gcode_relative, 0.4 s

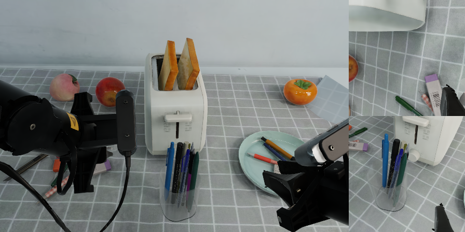R 260 -130 195, 71 44 -55, 53 -84 2, 25. L 342 131 154, 53 -22 -82, -85 -9 -53, 12. Camera 16 29 525, 74 -3 -67, -1 -100 3

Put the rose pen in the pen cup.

T1 G91 G1 X0.0 Y0.0 Z0.0 A0.0 B0.0 C0.0 S26.2
T2 G91 G1 X-9.2 Y-34.1 Z35.4 A-14.9 B-1.7 C6.9 S7.6
